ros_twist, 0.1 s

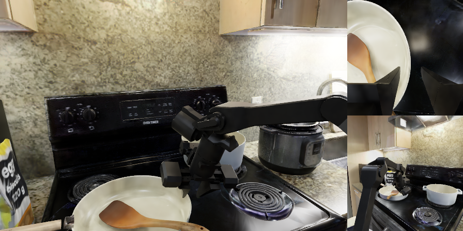R 439 172 73, 38 10 -92, -22 -96 -19, 36. Camera 10 430 417, 87 -43 -26, -45 -89 -2

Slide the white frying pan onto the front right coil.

twist: {linear: {x: 0.013, y: 0.005, z: -0.023}, angular: {x: 0.00, y: 0.00, z: 0.00}}
gripper: {position: 0.036}
